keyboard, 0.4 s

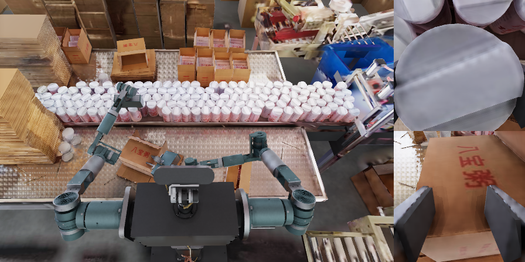R -228 1149 538, -80 41 44, 48 0 88, 40. L -372 1126 884, -1 97 25, 100 0 2, 61. Camera 1314, 2 84 54, 100 -2 0

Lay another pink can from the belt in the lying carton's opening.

R> a1 s1 x1 L> d5 f2 s6 e1 x42
